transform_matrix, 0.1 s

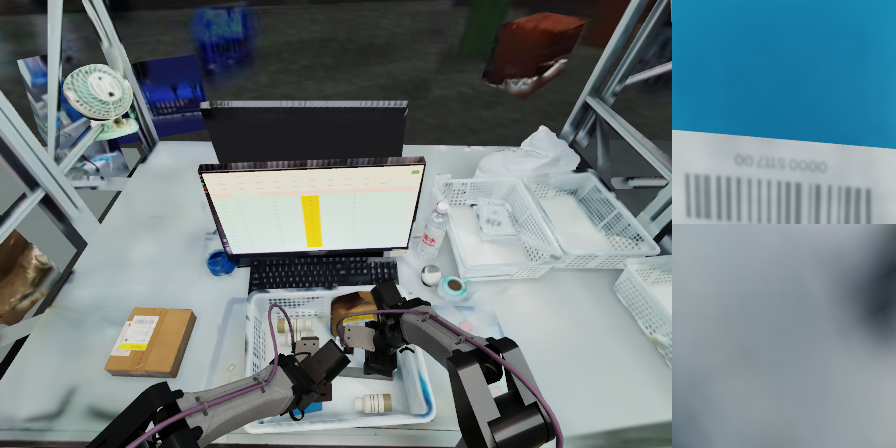R 268 -86 53, 2 33 -94, 100 -8 -1, 65. L 210 60 52, 36 3 -93, 3 -100 -2, 61. Camera -55 -6 880, 68 0 -73, -1 -100 0
right matrix: 0.082 0.996 0.022 0.268 0.939 -0.085 0.333 -0.086 0.334 -0.006 -0.943 0.053; gripper: 0.065
left matrix: 0.932 0.034 0.362 0.210 0.026 -0.999 0.027 0.060 0.362 -0.016 -0.932 0.052; gripper: 0.061

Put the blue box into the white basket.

right matrix: 0.084 0.996 0.022 0.268 0.939 -0.086 0.332 -0.086 0.332 -0.007 -0.943 0.053; gripper: 0.062
left gripper: 0.058
